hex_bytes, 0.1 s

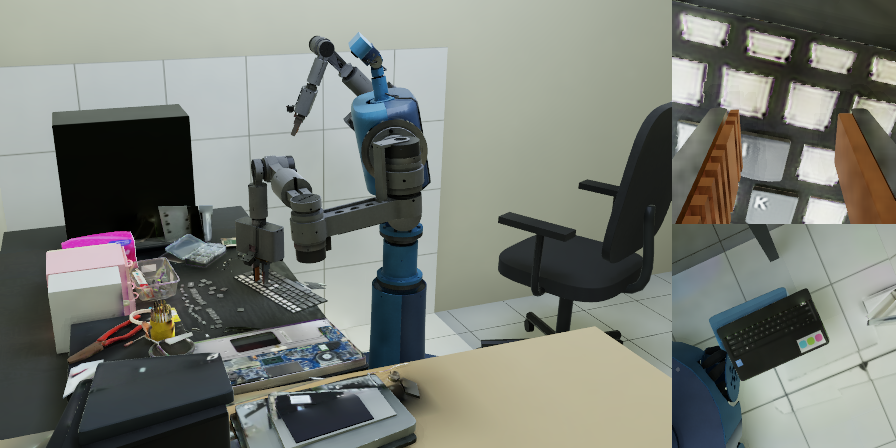R -139 560 2464, -36 93 -7, 5 9 99, 68. L -195 789 1754, 0 100 0, -79 0 62, 23. Base. Camera 819, 0 34 94, 100 0 0

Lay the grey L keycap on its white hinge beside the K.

80080080080080080000083E81E7FE80080374AAE8800800800
